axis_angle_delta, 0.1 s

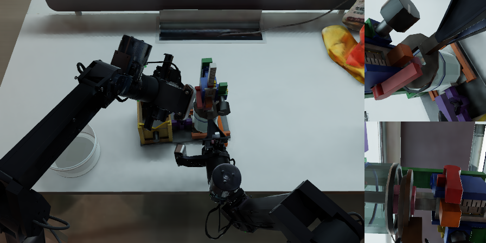R 420 -50 130, 99 16 0, 0 1 100, 14. L 440 30 214, 30 -64 -71, -79 26 -56, 45. Camera -4 -5 852, 51 4 -86, 6 -100 0

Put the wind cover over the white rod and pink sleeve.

right position: 0.8 0.2 0.0; rotation: 0.62 -0.32 0.71 0.2; gripper: 0.0
left position: 0.0 0.0 0.0; rotation: 0.83 -0.39 0.40 0.1; gripper: 4.4
